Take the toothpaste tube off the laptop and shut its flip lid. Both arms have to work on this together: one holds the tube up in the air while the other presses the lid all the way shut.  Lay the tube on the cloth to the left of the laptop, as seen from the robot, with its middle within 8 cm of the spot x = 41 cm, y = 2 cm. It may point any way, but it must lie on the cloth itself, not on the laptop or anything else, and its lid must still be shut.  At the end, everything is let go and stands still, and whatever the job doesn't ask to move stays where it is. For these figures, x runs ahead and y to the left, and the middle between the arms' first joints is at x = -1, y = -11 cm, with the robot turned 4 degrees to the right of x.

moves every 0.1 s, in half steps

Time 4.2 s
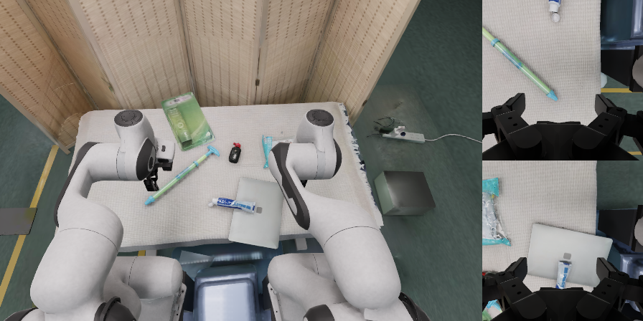C560 R552724362500600500503500400085e555638243 L431724360499600500501500400085e430638241

R488510501500502500479
R476520500500502500479
R452540501500504500480
R432558501500506500495
R420572502500508500500
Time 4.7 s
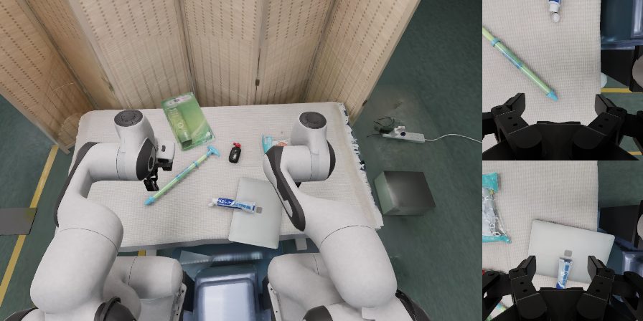C560 R547727362501600501502501400064e555638244 L431724360499600500501500400085e430638241

R418578502498508500500
R418580504498510502500
R418580504498510502500
R435564506498508502500
R436566504498508502500
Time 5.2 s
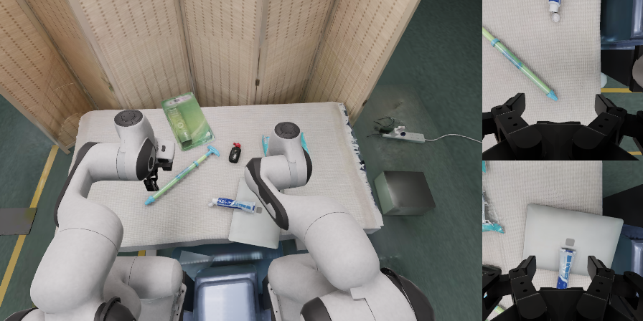C560 R533738363501600501498501400064e554636250 L431724360499600500501500400085e430638241

R432566503498508502500
R424572503500510502500
R436562502498508502500
R432566501498508502500
R430568501498508502500
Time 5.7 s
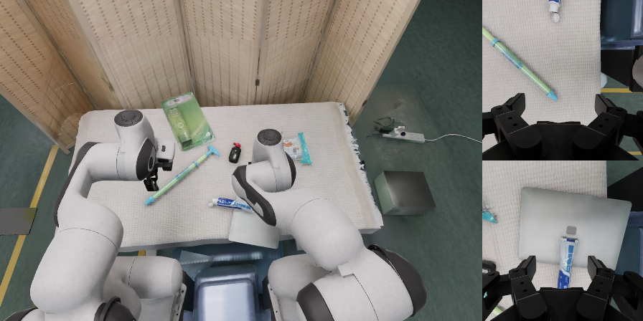C560 R522747363501600501495501400064e552633259 L431724360499600500501500400085e430638241

R422574503498510502500
R434564499498508502500
R432566501498508504500
R428566503498508504500
R419570504498510504500
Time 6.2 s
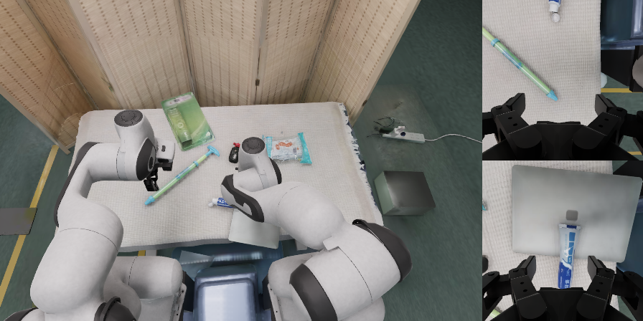C560 R511757363501600502491502400064e549631269 L431724360499600500501500400085e430638241

R430558503496508504500
R429558505496508502500
R437554508496506502500
R441550508498506502500
R449546508
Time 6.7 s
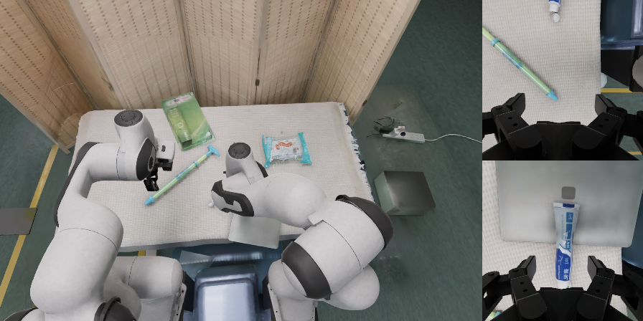C560 R500765363500600500488500401064e545631281 L431724360499600500501500400085e430638241

R457542507
R465536508500504500500
R472530506
R476526506
R477524506
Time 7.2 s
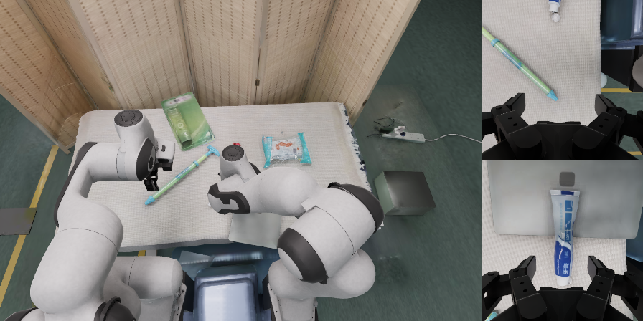C560 R496770363500600500486500401064e544631287 L431724360499600500501500400085e430638241

R476524506500502498500
R476524504
R478524504
R482520505
R488516505
